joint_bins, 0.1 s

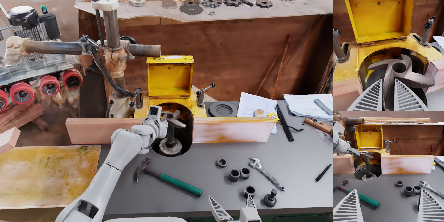R joints -127 3 7 -162 5 -16 5, 341 -256 222, 93 1 -36, 0 -100 -1, 119. L joints 18 -2 27 -85 -28 57 23, 754 -46 175, 79 -24 -56, -29 -96 0, 22. Camera -116 -17 1030, 74 -4 -67, -5 -100 1

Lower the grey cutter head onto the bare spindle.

128 128 128 128 128 128 128 253 127 128 129 132 128 125 127 0
